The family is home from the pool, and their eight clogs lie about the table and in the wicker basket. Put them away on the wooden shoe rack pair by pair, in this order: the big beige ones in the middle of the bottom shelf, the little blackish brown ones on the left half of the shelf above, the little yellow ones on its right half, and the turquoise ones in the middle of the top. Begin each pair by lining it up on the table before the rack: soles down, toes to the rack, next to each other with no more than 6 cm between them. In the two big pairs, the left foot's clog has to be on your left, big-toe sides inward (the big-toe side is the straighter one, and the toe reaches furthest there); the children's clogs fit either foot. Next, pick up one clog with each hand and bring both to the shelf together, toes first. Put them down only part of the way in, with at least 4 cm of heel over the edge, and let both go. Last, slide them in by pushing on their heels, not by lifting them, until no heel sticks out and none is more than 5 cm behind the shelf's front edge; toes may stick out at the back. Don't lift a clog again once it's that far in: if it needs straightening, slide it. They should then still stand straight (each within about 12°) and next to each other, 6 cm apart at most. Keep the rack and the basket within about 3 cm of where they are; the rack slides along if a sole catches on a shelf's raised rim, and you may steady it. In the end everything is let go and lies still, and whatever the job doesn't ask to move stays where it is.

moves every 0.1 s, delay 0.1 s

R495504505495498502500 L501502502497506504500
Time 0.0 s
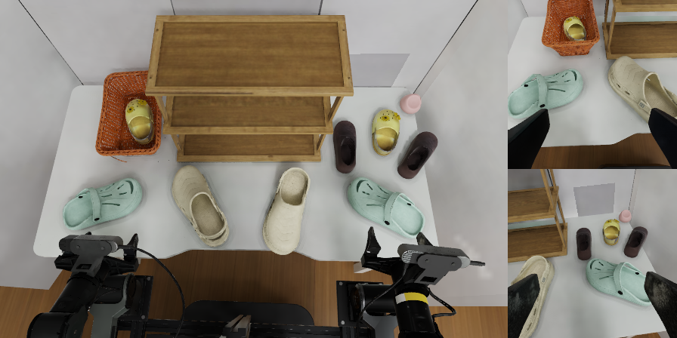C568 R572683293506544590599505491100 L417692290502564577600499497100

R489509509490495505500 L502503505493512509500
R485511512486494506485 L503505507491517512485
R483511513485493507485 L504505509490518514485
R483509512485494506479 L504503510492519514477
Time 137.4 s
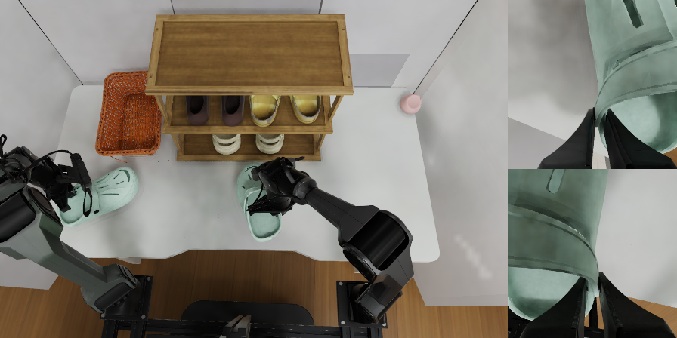C568 R512731314505599486595500532010 L364735329499600500549501413010

R459505500508513499490
R458506503509514500490
R458509506510515501490
R460512507510515502490
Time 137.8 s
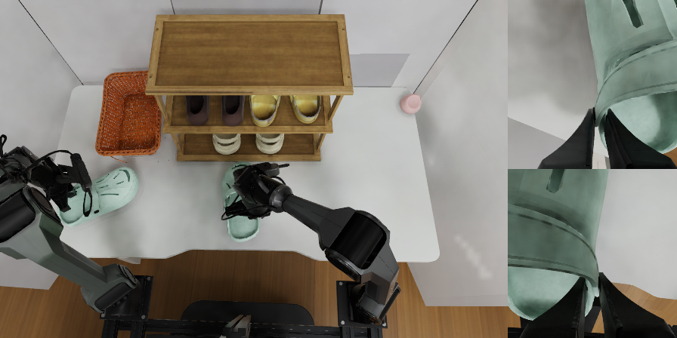C568 R498732313505600493598496519010 L364735329499600500549501413010

R464513508510514503490
R472511507508511503490
R482515507505507502490
R490518506503503501490
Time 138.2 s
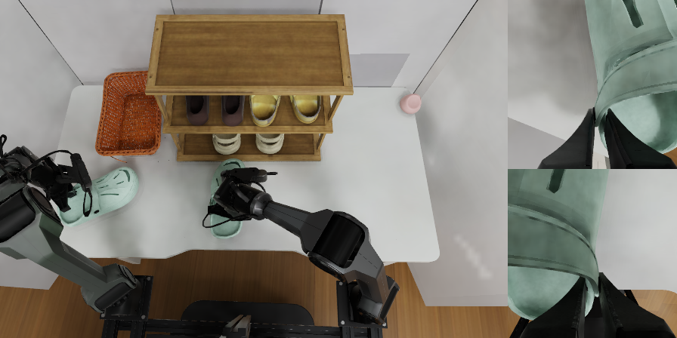C568 R487735313503600500600497504010 L364735329499600500549501413010

R495519506
R497518505
R498513504
R500513503
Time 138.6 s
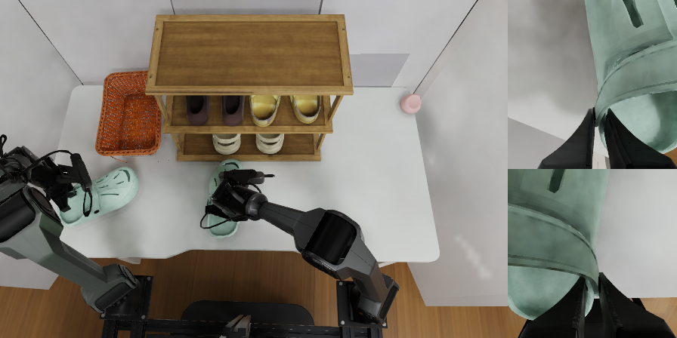C568 R485739314502600501600498503010 L364735329499600500549501413010

R501514503
R502515503
R502516502
R502514502
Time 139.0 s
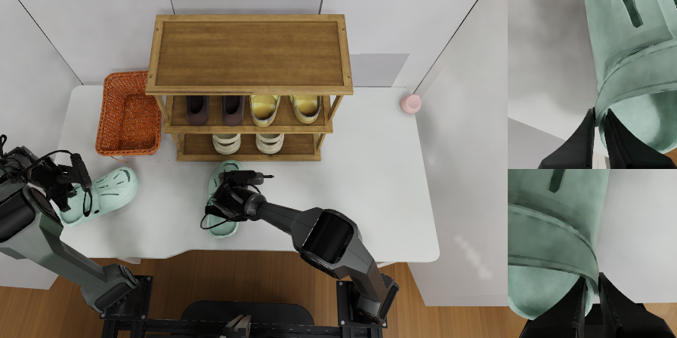C568 R485742314502600502600498503010 L364735329499600500549501413010

R502511502
R502509502
R502507502502500499524
R502507502502500499524
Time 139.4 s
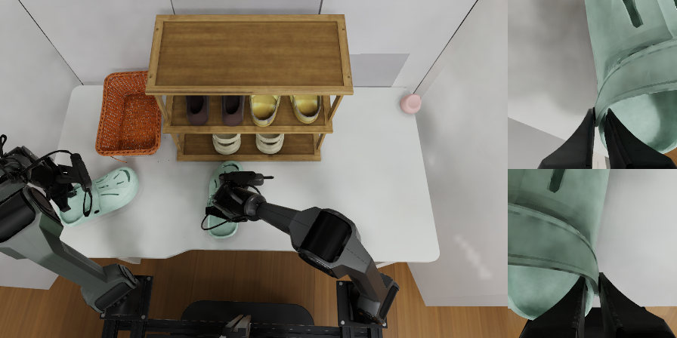C568 R485743314502600502600498503016 L364735329499600500549501413010

R502507501501500499517
R502507501
R503507500
R503505500
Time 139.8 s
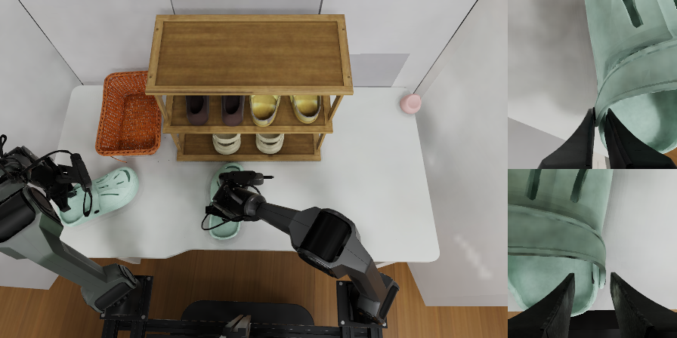C568 R485744315502600503600498503033 L364735329499600500549501413010

R502503499
hold
hold
R500493500 L514496499499499499490
R500486499 L529491499497497497490
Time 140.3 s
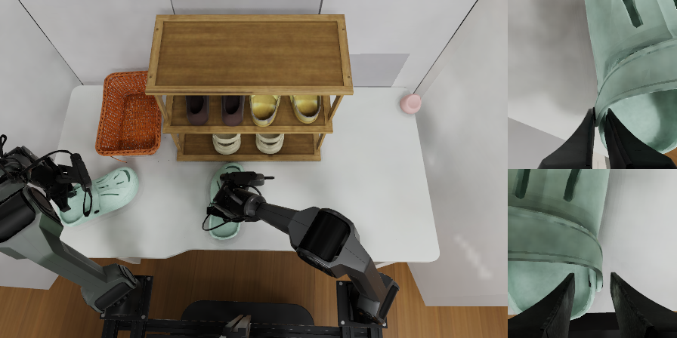C568 R486745315503600503600497503033 L364735329499600501549501413010

R500480499 L539489497495496496490
R499477499 L545490494494495496490
R497475500 L546490493494494496490
R497477500 L544490493495494496490
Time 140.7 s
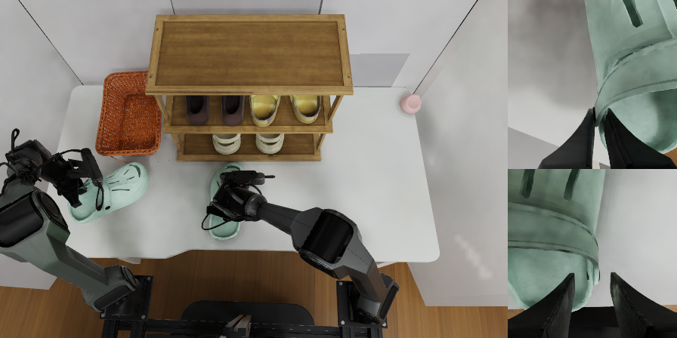C568 R486741315503600503600497502033 L375731330501600498552497415010

R498479499 L544489493495494497490
R498480499 L545489493496494497490
R498480499 L545489493497494498490
R499480500 L545489493498494498490
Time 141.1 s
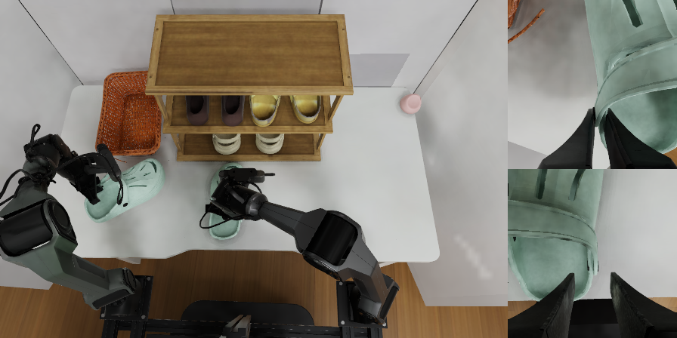C568 R486737314503600503600497502033 L390725329503600494557494418010

R501480499 L545489493498493497490
R502481499500500502500 L545490493499493497490
R505480499 L546491493499493497490
R508480499500499503500 L546491492499494497490
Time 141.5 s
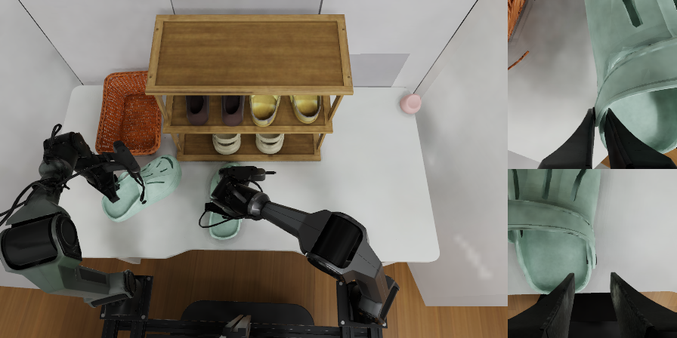C568 R486732314502600504600498502033 L403721329504600495561494421010

R512482499499500503500 L545492492500494497490
R518483499498500503500 L545492492500494496490
R521484499498500504500 L546493492500494496490
R522483499498500505500 L545493492499494496490
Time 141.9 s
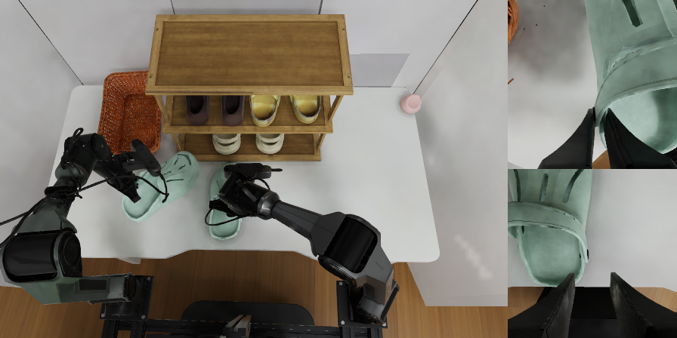C568 R490728314500600504600500503033 L416717328505600497564494423010

R522483499499500506500 L546494491499493496490
R522483499500499507500 L546494491499493496490
R521484499501499507500 L545494492499493496490
R521484500502500507500 L545495492498492497490
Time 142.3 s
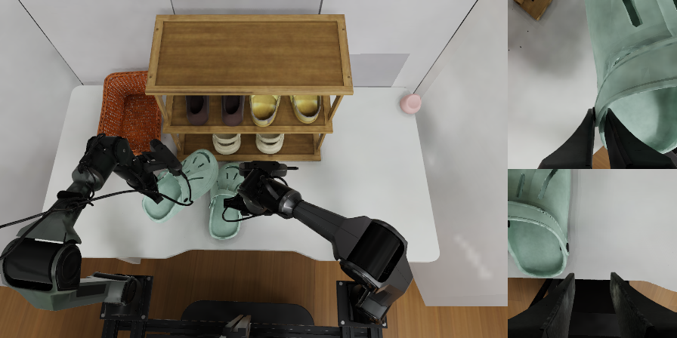C568 R500723314495600502600505503033 L432715326508600498568493427010

R521485500502500508500 L546495493498492497490
R521485500503500508500 L545494494499491497490
R521486501503500508500 L545497493498491498490
R520487501504500508500 L546499492497490499490
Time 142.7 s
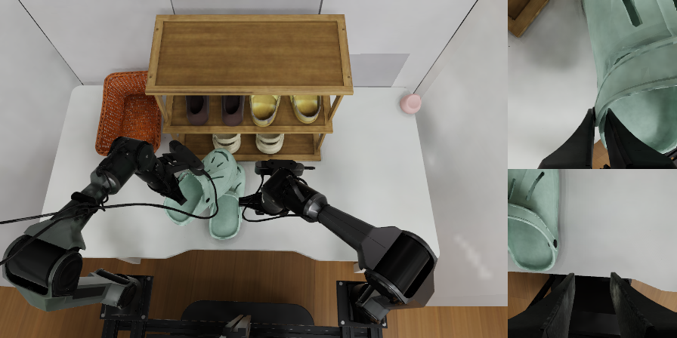C568 R506720314489599504599511502033 L444713324510599498572492431010

R520488501504500508500 L545501491497490499490
R519489501505500507500 L544503490496488500490
R520489502506501507500 L543505489496488501490
R519489502506501507500 L542506488496488501490
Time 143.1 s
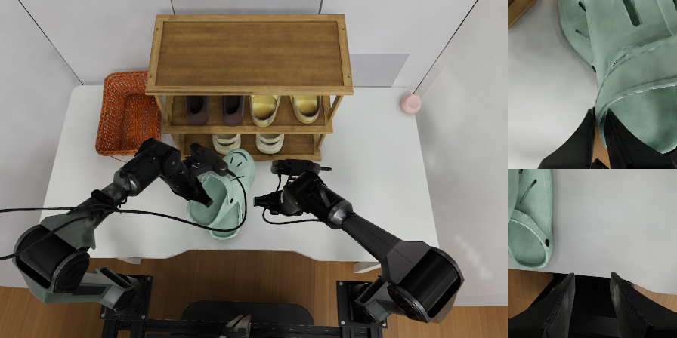C568 R514717314482598508598518502033 L459712320511599496579489440010

R519491503506501507500 L541508488497487502490
R518492503506501506500 L540510488497486503490
R519495503507500505500 L540513489498484504490
R519496503507500504500 L540516491499483505490
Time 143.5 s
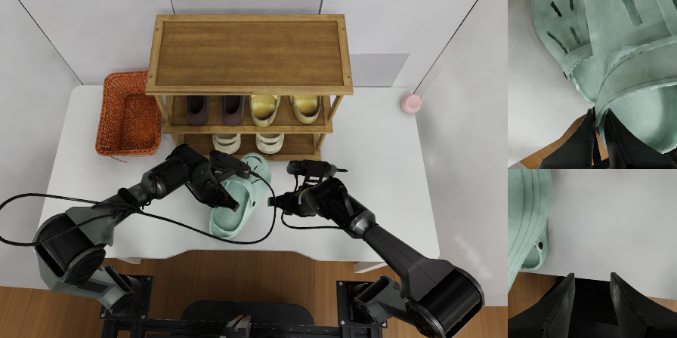C568 R521716314477596514597523502033 L472714316508599493587489451010

R519499503507499503500 L539519494502481506490
R518501504507499503500 L539522497503480507490
R517504504508497502500 L538525500506479506490
R517505504508497501500 L537528503507479506490
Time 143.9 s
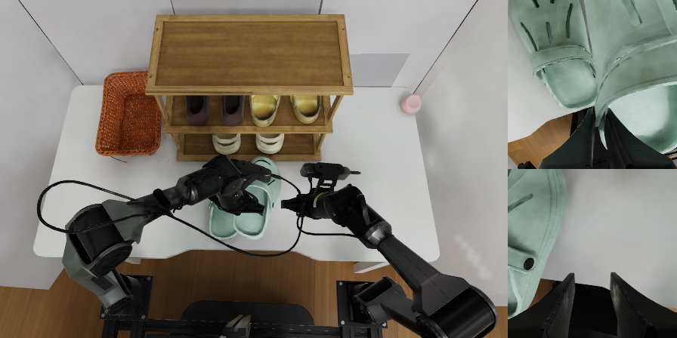C568 R529718315475595521597524505033 L486721312500600495596498473010

R522511504508495498500 L535532504508480505490
R528517505509493496500 L533534505509481504490
R526517505508493495500 L527530505508484503490
R526518504508492494500 L518525504506490501490
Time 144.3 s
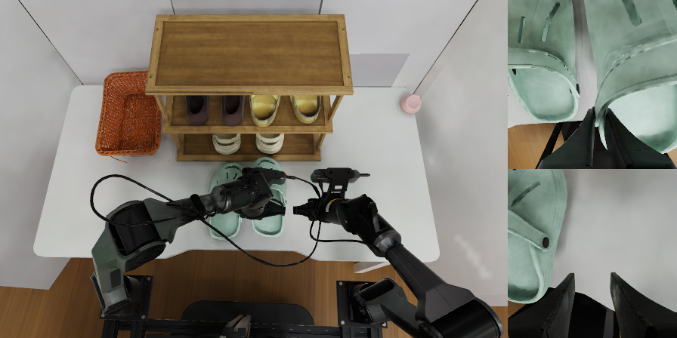C568 R537723315478594525597520511033 L495730312494600501599506491010

R528519503508492493500 L511521504504495500490
R530520503508491492500 L507520503503498499490
R528518502507492492500 L505520503
R525516502506492492500 L503520501
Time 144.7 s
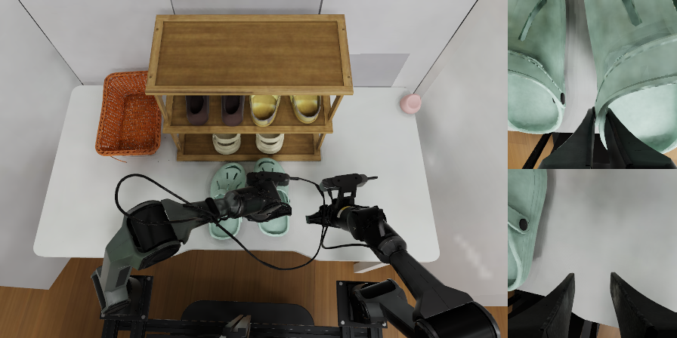C568 R547730314483594529597511521033 L498736313493600505600507498010

R521513502505494493500 L501520500
R519512501504494494500 L501520500
R512507502503496496500 L501515500
R506503502502498498500 L500510500
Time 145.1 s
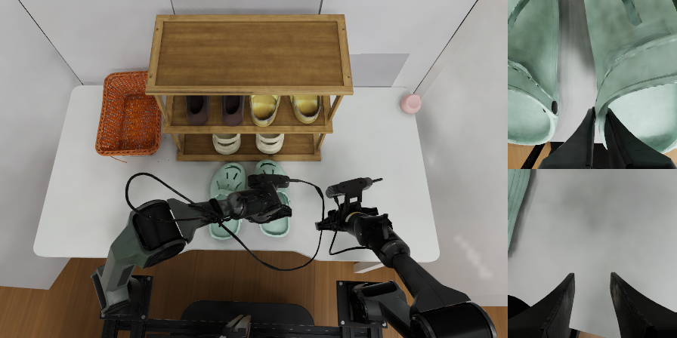C568 R554736314488594533596502529033 L499742314493600505600507498010

R501500502 L500507500501500500525
R501499502 L500506500501500500525
R501499502 L499506499501500500518
R501499502 L499506499
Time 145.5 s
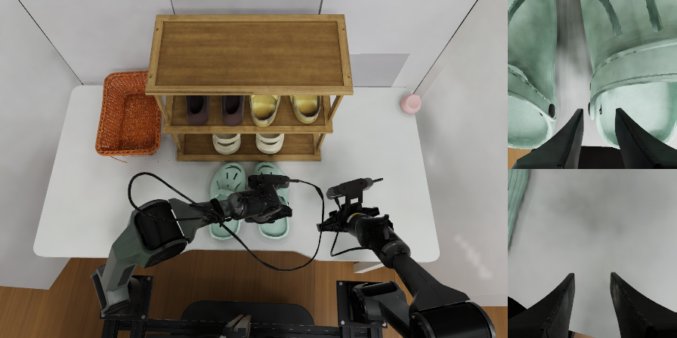C568 R554736314488594533596502529033 L499742314494600506600506499032

R489501503503503505500 L499490498
R477503504506505510500 L500474497
R466504504509509514500 L502464496499500499500
R461503504511511516500 L503459495498500497500
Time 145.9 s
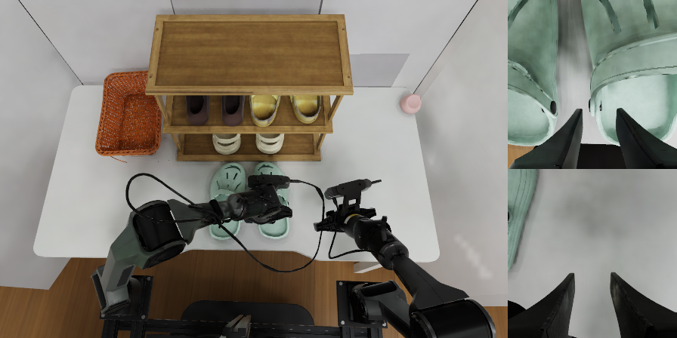C568 R549737315483591539596507526033 L499738314494600507600506499033

R466501504511511514500 L503473491495500490500
R473499504509509511500 L502486487492500484500
R481498503507508507500 L501498486491499480500
R485498502506506504500 L502503488493497477500
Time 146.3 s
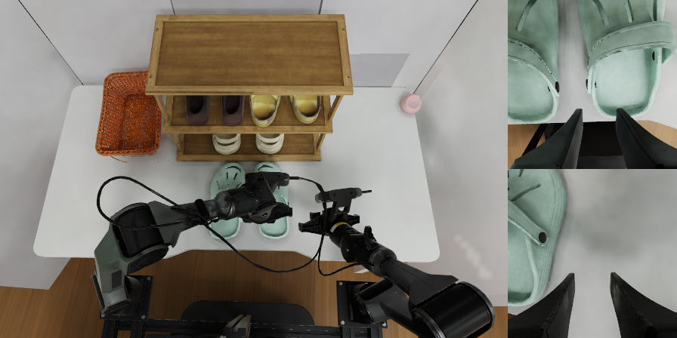C568 R539737316475583550597518518033 L499731310506600501600494498033

R488499501505505502500 L503503490496495476500
R489499500505504502500 L504502492499493475500
R489499499506503501500 L503502493503491476500
R489498499506504501500 L501501495506489477500
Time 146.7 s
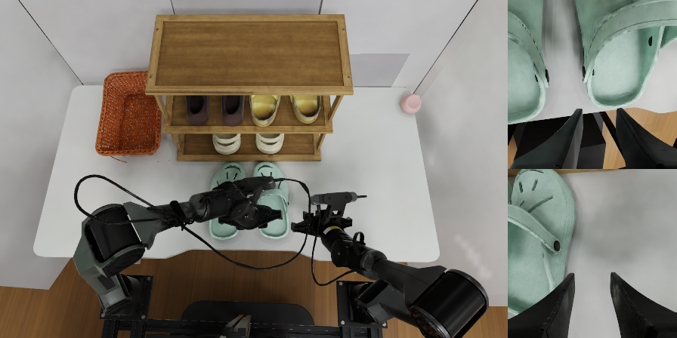C568 R535737316476580555597520514033 L498733306528596498596472504033

R490497498506505500500 L496501499510488480500
R491497498506505500500 L492500501514487483500
R491497498506504499500 L486499503518488488500
R490496498507503498500 L481498505521488493500
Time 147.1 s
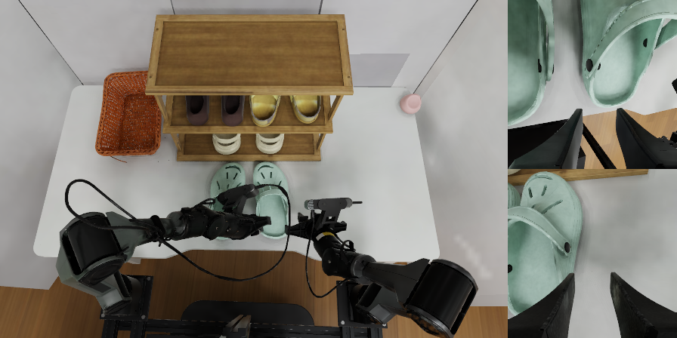C568 R532737315478576561598519512033 L496735304546588513587452511033

R490495498507503498500 L476497507523490498500
R490493498507504499500 L471496509524490502500
R490492499507503499500 L467496510523491506500
R490493498507503499500 L466495509523493508500
